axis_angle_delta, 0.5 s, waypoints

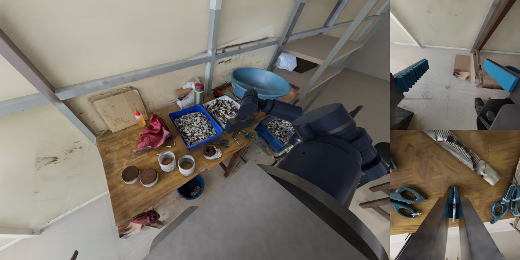R 372 -568 12, 0 0 -100, -28 -96 0, 3. L 414 424 -108, 72 -1 -69, 0 -100 1, 92. Base. Head -38 50. Camera 139 -50 656, 51 -41 -76, -62 -78 1

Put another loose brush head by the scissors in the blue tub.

right position: 0.8 1.0 5.4; rotation: -0.26 0.83 -0.50 0.6; gripper: 0.0
left position: 0.0 0.0 0.0
base: 0.0 0.0 -0.2
